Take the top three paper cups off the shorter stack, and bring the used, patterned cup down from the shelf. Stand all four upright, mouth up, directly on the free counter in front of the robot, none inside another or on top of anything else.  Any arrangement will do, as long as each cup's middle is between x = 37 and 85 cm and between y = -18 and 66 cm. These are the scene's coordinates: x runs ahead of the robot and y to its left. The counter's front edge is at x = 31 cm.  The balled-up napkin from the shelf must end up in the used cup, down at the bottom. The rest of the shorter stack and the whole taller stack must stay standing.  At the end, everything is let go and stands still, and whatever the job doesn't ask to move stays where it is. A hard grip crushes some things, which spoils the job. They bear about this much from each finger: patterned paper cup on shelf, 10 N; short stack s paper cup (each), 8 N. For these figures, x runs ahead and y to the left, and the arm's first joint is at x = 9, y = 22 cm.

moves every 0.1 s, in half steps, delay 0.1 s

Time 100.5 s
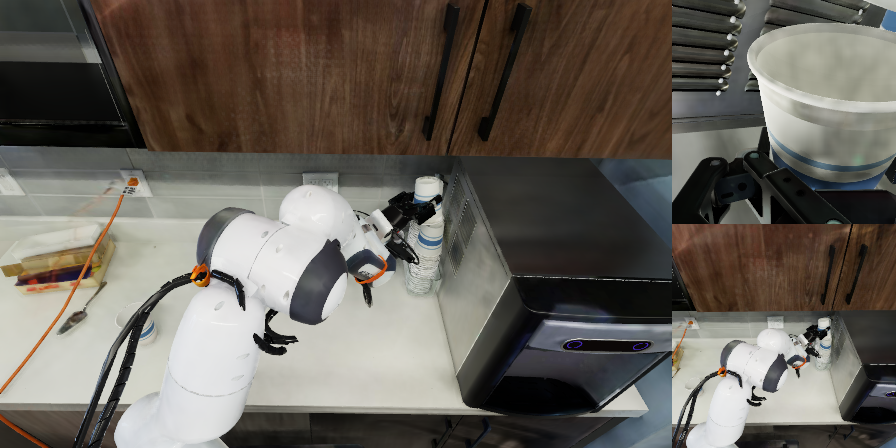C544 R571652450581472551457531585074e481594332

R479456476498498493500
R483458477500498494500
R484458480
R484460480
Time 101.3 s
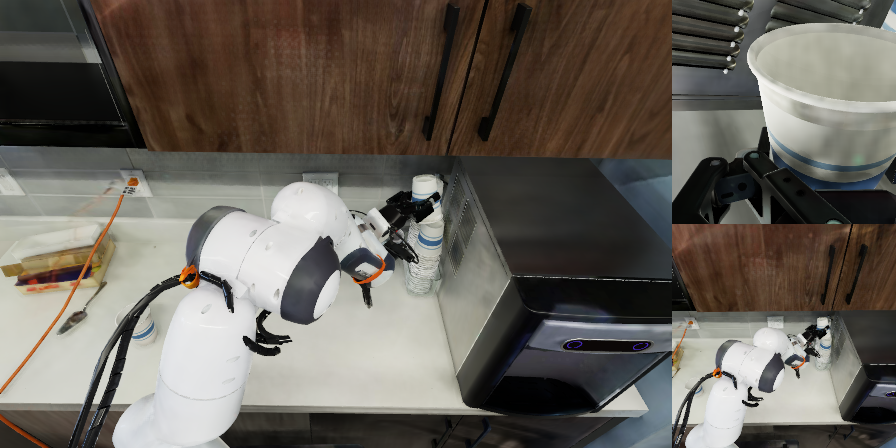C544 R568648448580471553458535584074e478591330

R497492495
hold
R503506505
R503506505
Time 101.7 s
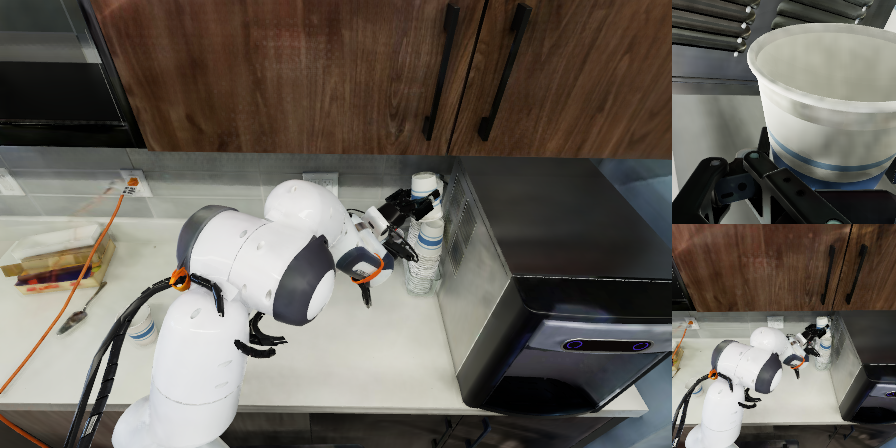C544 R567645447579470553458535584074e476589328

R505504505
R505504505
R504504507
R504504507
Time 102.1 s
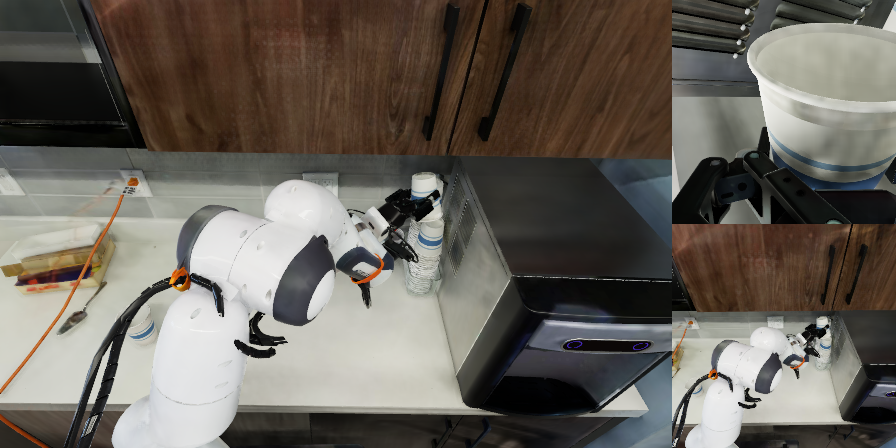C544 R567645447579470553457534584074e476589328

R504504507
R504504507
R504502507
R503500505
R503498503
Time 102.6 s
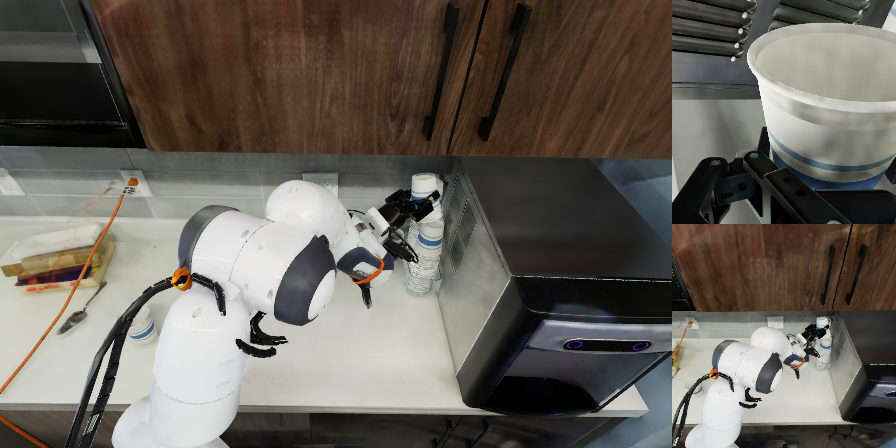C544 R567646447579470553457534584074e477590328

hold
hold
hold
hold
